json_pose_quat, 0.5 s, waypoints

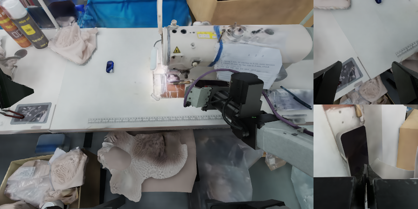R 400 -203 79, 78 24 -57, 61 -13 78, 0. L 355 382 205, 71 -42 -56, -50 -86 2, 87. Camera 99 16 569, 44 -3 -90, -3 -100 1
{"right": {"position": [0.400, -0.203, 0.079], "rotation": [0.214, 0.631, 0.623, 0.410], "gripper": 0.000}, "left": {"position": [0.355, 0.382, 0.205], "rotation": [0.130, 0.855, -0.226, 0.448], "gripper": 0.087}}

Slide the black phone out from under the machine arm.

{"right": {"position": [0.417, -0.185, 0.065], "rotation": [0.242, 0.533, 0.681, 0.439], "gripper": 0.001}, "left": {"position": [0.356, 0.382, 0.204]}}
